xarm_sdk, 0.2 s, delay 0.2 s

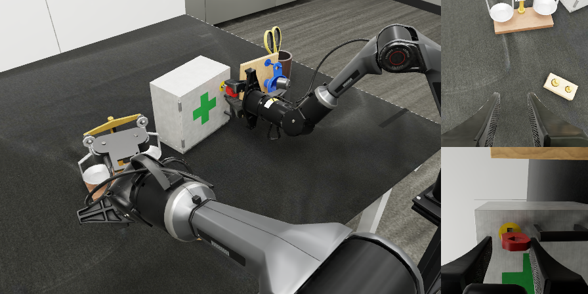R 516 -129 139, 100 2 -7, -7 0 -100, 42. L 288 295 199, 61 -19 -77, -29 -96 0, 29. Camera -143 470 685, 59 -50 -64, -65 -76 -1
right.set_servo_cartesian([515.7, -129.0, 138.9, -94.0, 0.0, -88.9])
right.set_gripper_position(335)
left.set_servo_cartesian([287.7, 294.6, 198.8, -179.8, -39.9, -17.2])
left.set_gripper_position(233)

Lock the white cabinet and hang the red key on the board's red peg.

right.set_servo_cartesian([515.5, -127.0, 137.3, -94.4, -0.2, -88.0])
right.set_gripper_position(329)
left.set_gripper_position(240)
